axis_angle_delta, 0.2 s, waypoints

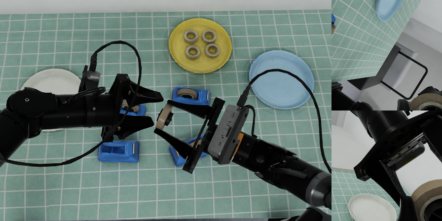R 204 -27 271, 45 89 3, 84 -44 33, 51. L 224 7 271, 15 -90 -41, 48 -29 83, 55. Camera -1 0 858, 35 -3 -93, -3 -100 3

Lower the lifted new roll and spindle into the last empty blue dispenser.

right gripper: 4.4
left position: 1.1 0.7 -0.2; rotation: 0.17 -0.16 0.97 2.5; gripper: 5.6
